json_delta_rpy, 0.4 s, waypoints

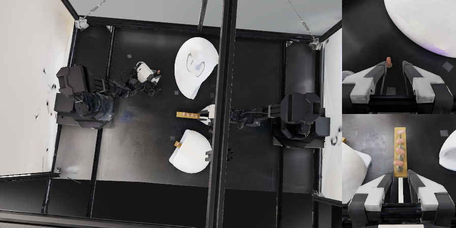R 3 -31 38, 2 80 -60, 100 0 2, 23. L 176 183 54, 57 -54 -61, -68 -73 2, 25. Camera -212 64 1488, 15 2 -99, 10 -100 -1

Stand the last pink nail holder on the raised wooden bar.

{"right": {"position": {"x": 0.0, "y": -0.1, "z": -0.1}, "grip": 0.00}, "left": {"position": {"x": 5.7, "y": 12.1, "z": -6.2}, "rotation": {"roll": 1.4, "pitch": 0.2, "yaw": 2.2}, "grip": 0.44}}
